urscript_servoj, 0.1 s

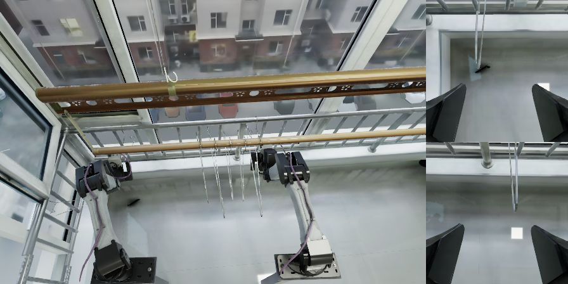R joints 5 177 98 41 1 1, 555 -267 -266, 78 5 -62, 6 -100 0, 87. L joints 24 178 97 39 16 13, 511 492 -273, 77 4 -63, 5 -100 1, 87. Camera -105 12 961, 55 -1 -84, -2 -100 0
servoj([0.0790, 3.0979, 1.7136, 0.7166, 0.0147, 0.0136]) # right
rq_move(0) # right
servoj([0.4163, 3.1059, 1.7006, 0.6835, 0.2830, 0.2347]) # left
rq_move(0) # left

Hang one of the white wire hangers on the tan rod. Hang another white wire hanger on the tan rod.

servoj([0.0803, 3.0970, 1.7170, 0.7189, 0.0152, 0.0140]) # right
servoj([0.4171, 3.1053, 1.7010, 0.6876, 0.2828, 0.2327]) # left
